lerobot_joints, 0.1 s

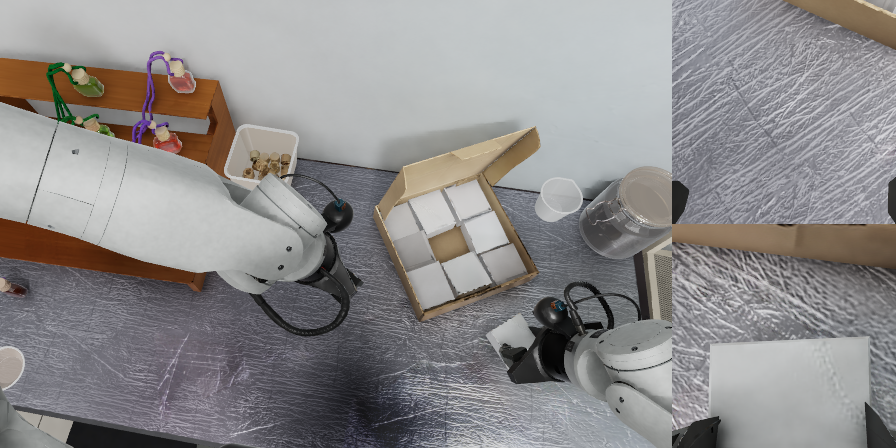R joints -45 -1 6 -127 73 39 -8, 292 -246 60, 28 23 -93, 59 -81 -2, 56. L joints 156 53 -135 -126 -138 21 39, 340 59 140, 25 -18 -95, -58 -82 0, 82. Camera 106 9 815, 40 7 -91, 17 -99 0
{"right_j1.pos": -45.0, "right_j2.pos": -0.6, "right_j3.pos": 6.5, "right_j4.pos": -127.2, "right_j5.pos": 72.7, "right_j6.pos": 39.1, "right_j7.pos": -8.4, "right_grip.pos": 68, "left_j1.pos": 155.7, "left_j2.pos": 53.4, "left_j3.pos": -135.2, "left_j4.pos": -126.1, "left_j5.pos": -137.6, "left_j6.pos": 20.8, "left_j7.pos": 39.4, "left_grip.pos": 99}

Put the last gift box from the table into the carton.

{"right_j1.pos": -40.2, "right_j2.pos": -5.8, "right_j3.pos": 11.4, "right_j4.pos": -127.9, "right_j5.pos": 83.9, "right_j6.pos": 47.1, "right_j7.pos": -16.9, "right_grip.pos": 63, "left_j1.pos": 155.7, "left_j2.pos": 53.4, "left_j3.pos": -135.2, "left_j4.pos": -126.1, "left_j5.pos": -137.6, "left_j6.pos": 20.8, "left_j7.pos": 39.4, "left_grip.pos": 100}
